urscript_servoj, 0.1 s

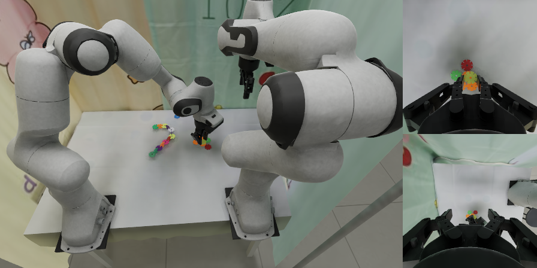R joints 0 -41 -1 -154 0 112 46, 328 -315 308, 0 1 -100, -100 3 0, 85. L joints -32 26 -23 -126 20 148 21, 306 -147 47, 0 1 -100, -70 72 1, 30. Camera -404 -96 863, 67 -4 -74, -7 -100 0
servoj([-0.0058, -0.7221, -0.0135, -2.6801, -0.0029, 1.9576, 0.8030]) # right
rq_move(0) # right
servoj([-0.5606, 0.4583, -0.4027, -2.1988, 0.3478, 2.5903, 0.3609]) # left
rq_move(165) # left

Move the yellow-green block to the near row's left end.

servoj([-0.5684, 0.3561, -0.4234, -2.3616, 0.3312, 2.6600, 0.3098]) # left
rq_move(205) # left
